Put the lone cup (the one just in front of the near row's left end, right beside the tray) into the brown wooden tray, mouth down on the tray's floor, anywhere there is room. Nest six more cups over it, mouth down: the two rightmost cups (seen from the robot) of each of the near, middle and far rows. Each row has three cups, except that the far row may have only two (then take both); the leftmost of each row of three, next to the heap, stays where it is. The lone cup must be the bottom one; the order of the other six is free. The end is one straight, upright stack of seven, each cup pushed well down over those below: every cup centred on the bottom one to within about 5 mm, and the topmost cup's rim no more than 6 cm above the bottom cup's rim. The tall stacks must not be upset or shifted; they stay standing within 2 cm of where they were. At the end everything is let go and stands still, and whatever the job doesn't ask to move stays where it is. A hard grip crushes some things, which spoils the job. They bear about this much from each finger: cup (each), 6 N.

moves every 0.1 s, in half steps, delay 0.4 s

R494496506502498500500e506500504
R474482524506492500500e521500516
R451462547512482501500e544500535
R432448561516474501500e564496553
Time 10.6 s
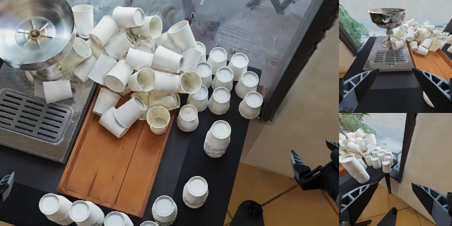C570 R579731313477561576595499530080e577716193 L403729304528559576594498467080e436719202

R417440564516470499500e580488566
R408440560514468497500e591476577
R410446552512468495500e594462583
R421460541507470492500e594450585
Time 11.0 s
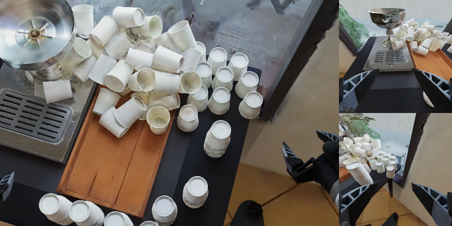C570 R570725321467555577592498540080e584715199 L403729304528559576594498467080e436719202

R438476530501474488500e590436583
R458488523497482486500e583426576
R483502517495488484500e572422563
R503510514493492481500e559422550
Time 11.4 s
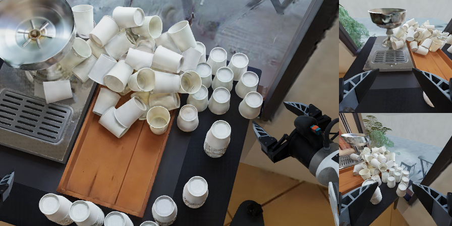C570 R550716330451550571581496559080e600708213 L403729304528559576594498467080e436719202

R517514511491498483500e547430539
R521508510495502486500e534444526
R518504507499502490500e519464513
R510502503e508484507
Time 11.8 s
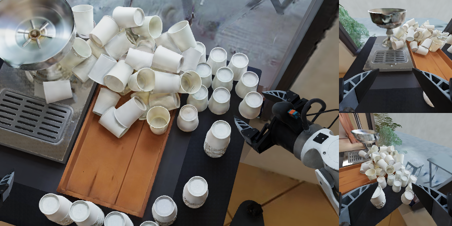C570 R544717333448557564574492567080e614696225 L403729304528559576594498467080e436719202

R504500502
hold
hold
hold
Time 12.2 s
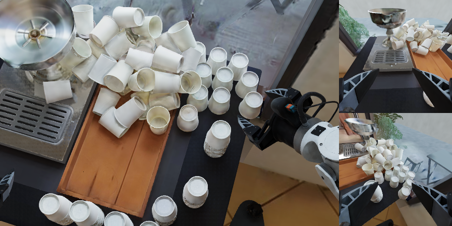C570 R546718334453562563574489566080e619688229 L403729304528559576594498467080e436719202

hold
R498502500498500502500e500500502
R490502501498500504500e498502506
R478502504495500508500e495506514
R463502507493500514500e490512521
R451500511493498518500e486516529
R437500512491498519500e483518537
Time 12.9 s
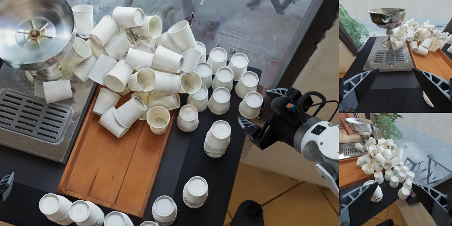C570 R546718334452562562574490566080e619688230 L403729304528559576594498467080e436719202

R425498511488498521500e479516547
R415494512488496521500e476514554
R407492512487494519500e474510562
R401492507485492517500e469504570
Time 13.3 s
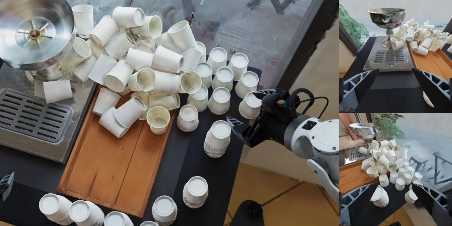C570 R537721335445561557574503567080e617690236 L403729304528559576594498467080e436719202

R398488503485490513500e467496574
R398492499485490509500e464488580
R402494497486488505500e462478582
R410498496486488499500e462466584
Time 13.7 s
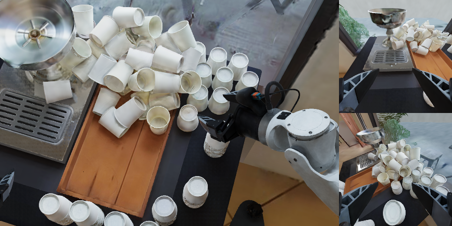C570 R519723335436560547570522568080e612691247 L403729304528559576594498467080e436719202

R422502495487490491500e460456583
R438506496487492485500e458446579
R456508501489492481500e461438573
R475512508494496476500e461430565
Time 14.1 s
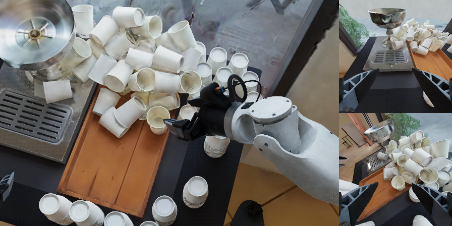C570 R500726332431564533564533569080e605688262 L403729304528559576594498467080e436719202

R495512518496500472500e464426558
R510510523498500472500e464422550
R528506532502504470500e469420540
R541502539504508470500e470422532
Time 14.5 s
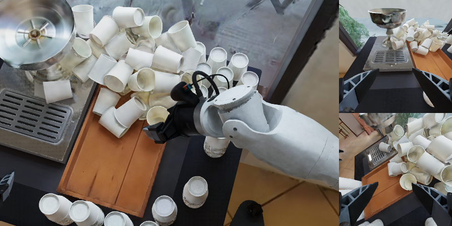C570 R492733330440577523567532568080e597677276 L403729304528559576594498467080e436719202

R547494543504508472500e472428524
R551490544506508474500e475434518
R547486541506510476500e479442513
R540484535505508480500e481452509
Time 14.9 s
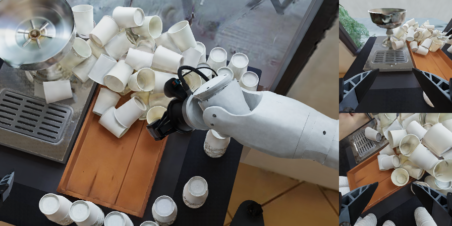C570 R498737333459589522574518565080e591663284 L403729304528559576594498467080e436719202

R528484528505506486500e488464505
R517488515505504492500e494478502
R506494506e498490500
hold
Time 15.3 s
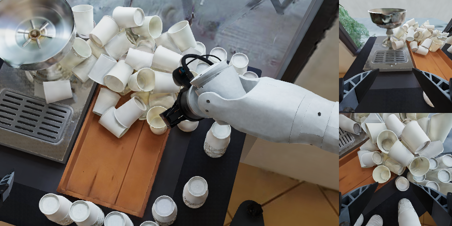C570 R509737341476594526580504560080e588652287 L403729304528559576594498467080e436719202

hold
R496500498
R496500498
R496500498
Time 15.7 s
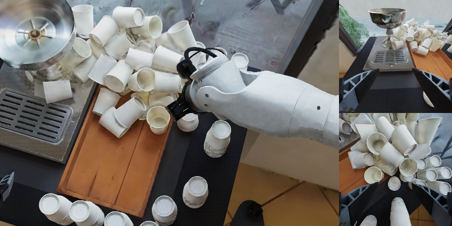C570 R511735343481594529582499558080e586649287 L403729304528559576594498467080e436719202

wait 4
R502522498500500500476
R504546494500500500476
R507560492498500500486
R504556494
R504546496
R502528496e492504503
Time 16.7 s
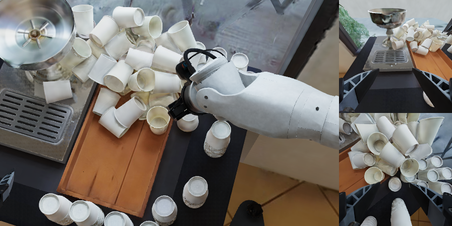C570 R511739343480594529581500558057e586650287 L403729304528559576594498467080e436719202

R502524500e490500503
R500518504
R502520502
R502520500
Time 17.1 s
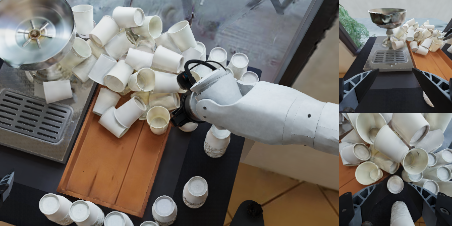C570 R512748341480594528581500558056e585654288 L403729304528559576594498467080e436719202

R502514500
R502510502
R502510502
R502512502
